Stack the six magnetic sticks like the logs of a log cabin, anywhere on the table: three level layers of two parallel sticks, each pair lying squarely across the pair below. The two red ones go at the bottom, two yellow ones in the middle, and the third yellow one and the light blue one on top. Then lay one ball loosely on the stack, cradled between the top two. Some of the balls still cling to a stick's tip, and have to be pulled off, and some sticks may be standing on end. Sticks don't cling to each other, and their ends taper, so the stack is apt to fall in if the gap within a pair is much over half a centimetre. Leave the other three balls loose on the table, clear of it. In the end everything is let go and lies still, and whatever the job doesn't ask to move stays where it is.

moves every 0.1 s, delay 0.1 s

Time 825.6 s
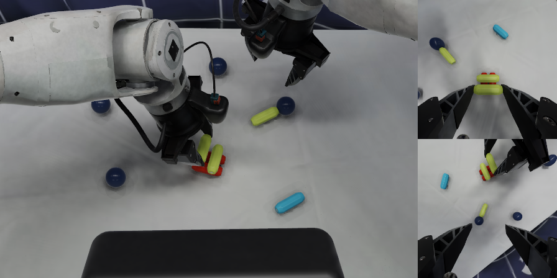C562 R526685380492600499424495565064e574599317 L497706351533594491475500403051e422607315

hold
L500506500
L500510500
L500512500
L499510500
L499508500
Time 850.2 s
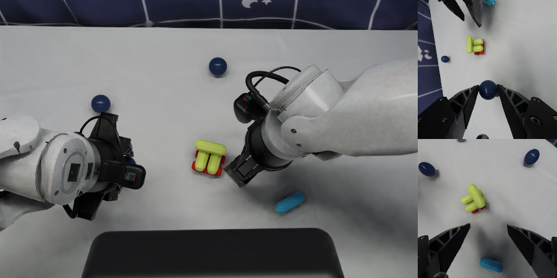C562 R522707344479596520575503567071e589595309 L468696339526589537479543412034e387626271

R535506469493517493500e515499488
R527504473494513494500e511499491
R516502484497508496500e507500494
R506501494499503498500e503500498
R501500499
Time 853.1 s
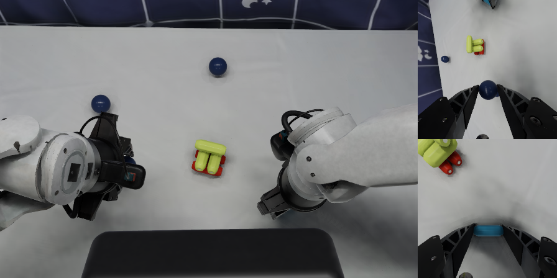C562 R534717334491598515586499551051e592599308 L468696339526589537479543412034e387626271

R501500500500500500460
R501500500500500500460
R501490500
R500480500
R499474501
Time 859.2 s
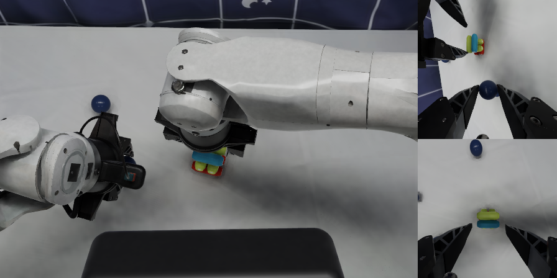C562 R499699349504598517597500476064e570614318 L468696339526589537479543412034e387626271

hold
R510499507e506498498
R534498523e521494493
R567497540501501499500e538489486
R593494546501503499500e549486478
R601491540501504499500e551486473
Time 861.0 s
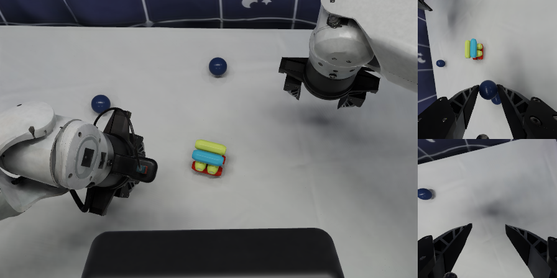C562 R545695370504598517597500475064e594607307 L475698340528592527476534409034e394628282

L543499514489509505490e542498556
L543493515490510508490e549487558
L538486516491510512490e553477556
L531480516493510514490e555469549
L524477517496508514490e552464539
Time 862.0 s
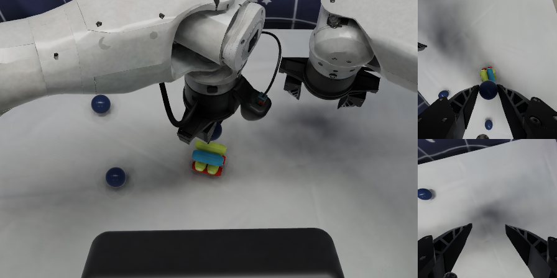C562 R545695370504598517597500475064e594607307 L500687351500600500450500413034e430612317

hold
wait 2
L500512500
L499521500
L499521498
L500517499e504498501
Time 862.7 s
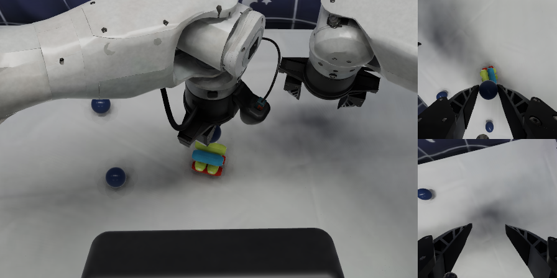C562 R545695370504598517597500475064e594607307 L500692351500600500450500413034e431613317

L500515499e504495502
L497512501
L499510501
L501509500
L500508499
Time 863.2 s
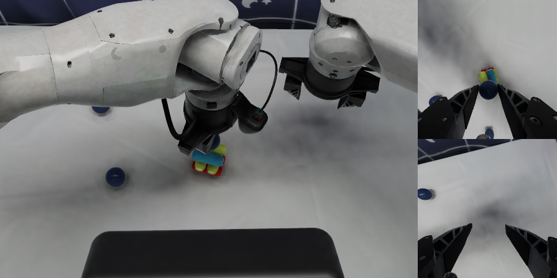C562 R545695370504598517597500475064e594607307 L500698351500600500450500413034e432613318

L500506499
L500506499e503496501
L500506500e503495501
L499505502
L500504501
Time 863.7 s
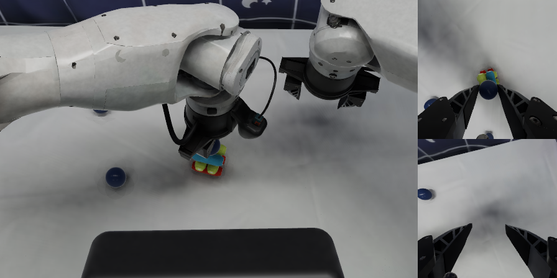C562 R545695370504598517597500475064e594607307 L500701351500600500450500413034e433613318

L501502499
hold
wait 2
L500501499500500500536
L500501499500500500536
L500501499500499500531
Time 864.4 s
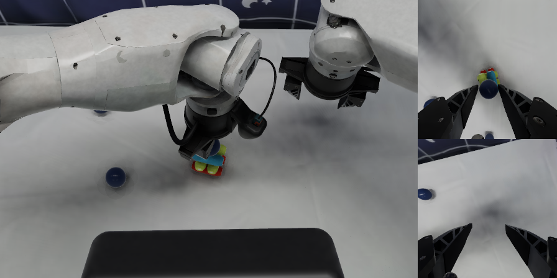C562 R545695370504598517597500475064e594607307 L500701351500600500450500413058e433613318

L500500500500500500511
hold
hold
hold
hold
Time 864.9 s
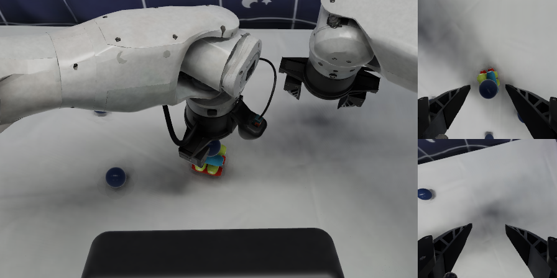C562 R545695370504598517597500475064e594607307 L500701351500600500450500413069e432612318

L500486500
L500472500
L490463515500496498500
L478462527500492497500
L470465536501486496500
L470467536501483495500e480480494
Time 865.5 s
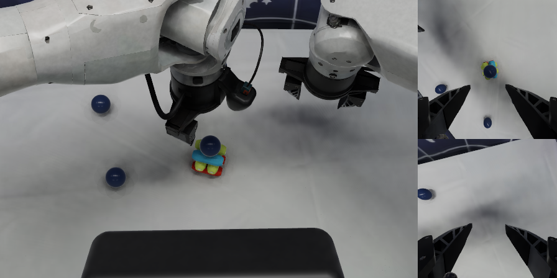C562 R545695370504598517597500475064e594607307 L494688356502600499456500410069e428606317

L469469537500482495500e482480494
L467468539501482495500
L479481523500489497500
L493492509500496499500
hold
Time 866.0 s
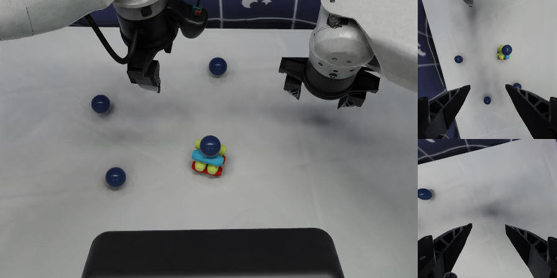C562 R545695370504598517597500475064e594607307 L481675370509600500480502402069e420600314

hold
hold
hold
hold
hold
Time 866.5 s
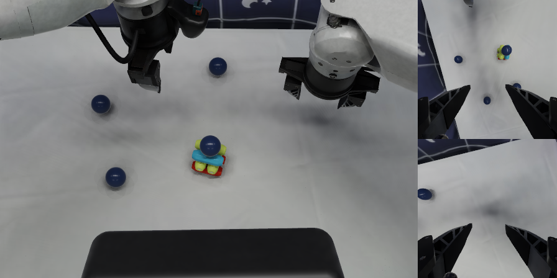C562 R545695370504598517597500475064e594607307 L481675370509600500480502402069e421600315

hold
hold
hold
hold
hold
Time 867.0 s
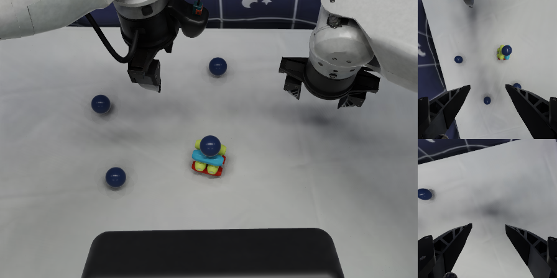C562 R545695370504598517597500475064e594607307 L481675370509600500480502402069e421599315

hold
hold
hold
hold
hold
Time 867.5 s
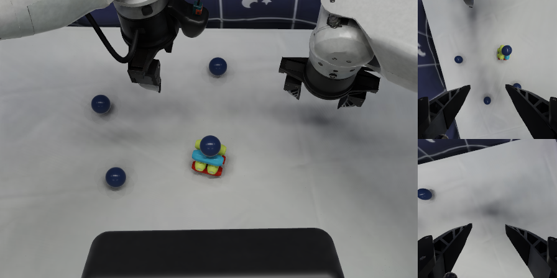C562 R545695370504598517597500475064e594607307 L481675370509600500480502402069e421599315

done
